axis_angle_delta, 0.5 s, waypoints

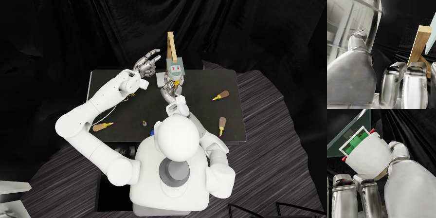R 543 14 393, 82 -27 50, -31 -95 1, 71, tips -51 -61 203, -49 -146 202, -17 -80 100, 3 -81 93, 21 -87 83. L 564 105 515, 29 -91 30, 81 7 -59, 92, tips -49 53 200, -50 162 198, -13 80 100, 8 81 93, 26 87 83. Camera 1 43 1275, 35 2 -94, 9 -100 1

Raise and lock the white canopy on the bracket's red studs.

right position: -0.1 0.1 0.6; rotation: 0.55 0.63 -0.55 0.1; gripper: 2.8
left position: 0.0 0.0 0.0; gripper: 9.4; thumb: 0.0 0.0 0.0; index: 0.0 0.0 0.0; ring: 0.0 0.0 0.0
